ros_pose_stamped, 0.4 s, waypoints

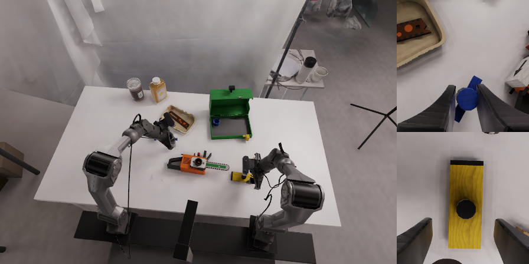R 225 -253 58, 2 31 -95, 100 -8 0, 62. L 379 124 103, 30 -46 -84, -83 -56 1, 19. Camera -150 -30 1059, 51 2 -86, 6 -100 1
right_pose: {position: {x: 0.2249, y: -0.2526, z: 0.0576}, orientation: {x: -0.725, y: -0.671, z: -0.116, w: 0.106}}
right_gripper: {position: 0.0617}
left_pose: {position: {x: 0.3785, y: 0.1236, z: 0.1030}, orientation: {x: 0.847, y: -0.449, z: 0.248, w: 0.138}}
left_gripper: {position: 0.0187}

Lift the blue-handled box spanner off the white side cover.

right_pose: {position: {x: 0.2279, y: -0.2408, z: 0.0268}, orientation: {x: -0.725, y: -0.670, z: -0.116, w: 0.106}}
right_gripper: {position: 0.0622}
left_pose: {position: {x: 0.3781, y: 0.1234, z: 0.0867}, orientation: {x: 0.844, y: -0.454, z: 0.253, w: 0.137}}
left_gripper: {position: 0.0000}
